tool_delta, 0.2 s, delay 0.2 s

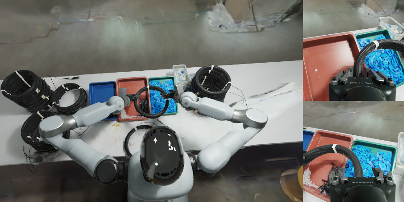R 81 1107 675, -39 69 61, 89 10 45, 73. L -123 1138 668, 35 70 62, 93 -17 -34, 30. Camera 1371, -1 88 48, 100 2 0

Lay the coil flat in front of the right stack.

R488501516500499499499 L500500500500500500470
